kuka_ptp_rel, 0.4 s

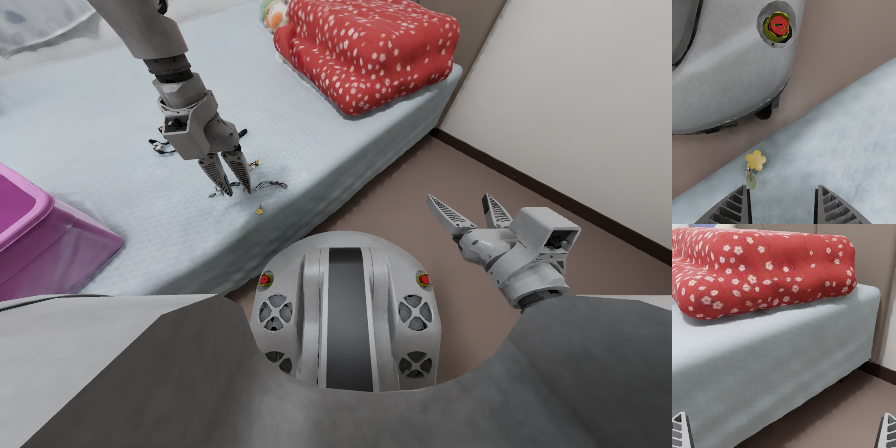R joints -148 6 8 -168 6 0 7, 287 -258 121, 94 0 -34, 0 -100 1, 119. L joints -99 -10 -165 -107 0 -54 15, 344 280 88, -17 -1 -99, -18 98 2, 40. Base. Head 0 62. Camera 35 25 482, 46 0 -89, 0 -100 0

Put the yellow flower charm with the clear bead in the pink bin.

L: PTP_REL {A1 2.08, A2 -0.47, A3 -1.41, A4 1.75, A5 -0.78, A6 -0.19, A7 0.01}
L: GRIP(41.1)
